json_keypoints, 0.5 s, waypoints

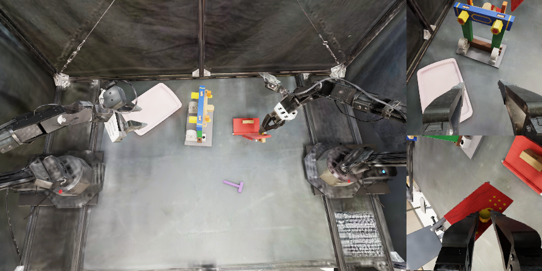R 122 -197 132, -25 61 -75, 43 -62 -65, 14. L 148 199 202, 26 -72 -64, -94 -33 -1, 50. Camera -171 24 869, 35 -2 -94, -4 -100 1
{"right": {"points": [152.7, -270.0, 221.8, 115.0, -186.2, 142.7, 129.7, -207.4, 120.5]}, "left": {"points": [117.3, 285.7, 279.2, 115.3, 187.5, 202.0, 181.0, 210.5, 202.4]}}

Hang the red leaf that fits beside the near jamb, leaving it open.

{"right": {"points": [160.8, -227.5, 219.9, 122.9, -148.4, 137.4, 123.5, -163.9, 124.7]}, "left": {"points": [117.4, 285.8, 279.1, 115.0, 187.4, 202.0, 181.3, 210.6, 202.3]}}
